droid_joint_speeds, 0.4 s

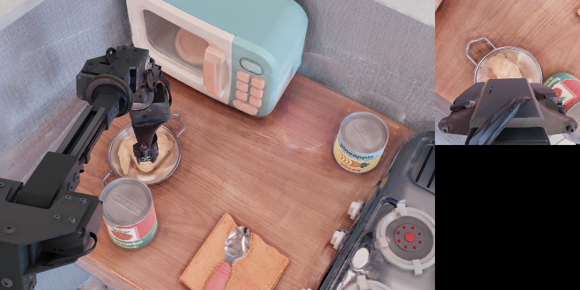R joints 22 27 -2 1 66 67, 352 140 67, -2 -1 -100, -72 -69 2, 54. Camera 42 -180 841, 40 26 -88, 55 -83 0

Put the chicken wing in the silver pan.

[0.01, 0.02, -0.07, -0.01, 0.07, 0.01, 0.00]
